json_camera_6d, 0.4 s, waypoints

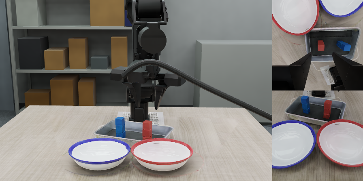R 30 34 874, 0 97 25, -92 -10 38, 47. Camera 342, 0 -97 -23
{"arm": {"position": [0.030, 0.034, 0.874], "rotation": [-0.395, 0.231, -0.889, -0.919, -0.096, 0.383], "gripper": 0.047}}

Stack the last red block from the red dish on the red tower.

{"arm": {"position": [0.029, 0.017, 0.870], "rotation": [-0.390, 0.234, -0.890, -0.921, -0.095, 0.378], "gripper": 0.046}}
